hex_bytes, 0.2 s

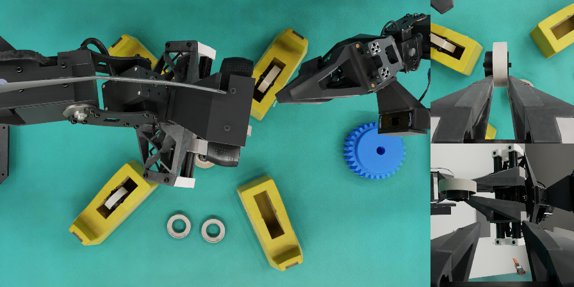R 98 494 71, -85 -29 -43, 32 -95 1, 36. L 4 500 34, 55 83 -10, -16 -2 -99, 11. Camera 722, 0 100 2, 100 0 0

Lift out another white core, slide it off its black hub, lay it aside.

63B75A8F776589F8186E77A46E870A95B8E063BFFF
